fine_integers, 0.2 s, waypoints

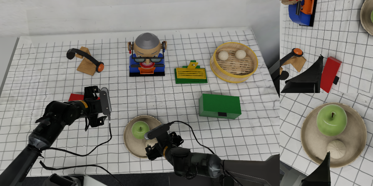R 151 -55 95, 42 22 -88, 45 -89 -1, 79. L 284 161 194, 45 -28 -84, -89 -12 -44, 93. Camera 4 3 857, 44 1 -90, -3 -100 -3
15072,-5481,9518,-28521,-6779,-7202,7897,28414,16114,19364,-21189,20011,-8281,9257

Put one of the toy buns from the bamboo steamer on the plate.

18036,-8767,12155,-28650,-5389,-7603,7964,28413,16106,19362,-21194,20010,-8284,9316
